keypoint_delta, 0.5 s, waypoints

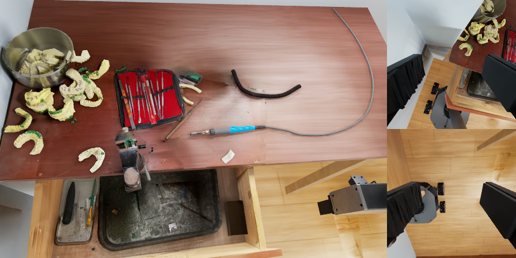R 390 567 80, 0 100 1, 100 0 5, 72. L -431 352 99, -2 89 46, 90 -18 40, 72. Camera 623, 8 90 42, 100 -9 0

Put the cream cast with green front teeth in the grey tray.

L580591576506537414497502480
